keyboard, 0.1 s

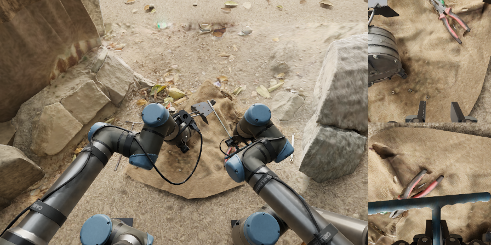R 220 874 465, -4 99 16, -89 3 -45, 11. L -15 817 430, 27 95 17, 58 -2 -81, 34. Camera 1110, -1 83 55, 100 1 0

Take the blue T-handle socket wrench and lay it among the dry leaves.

R> a9 w1 q6 l1 x11
